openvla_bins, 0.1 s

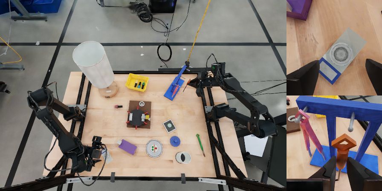R 301 -80 885, -76 -1 65, 34 -85 40, 12. L -250 353 814, 49 46 74, -22 89 -41, 56. Camera 932, -1 -41 -91

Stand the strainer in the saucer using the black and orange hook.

132 121 133 127 131 135 0 128 128 128 128 128 128 176
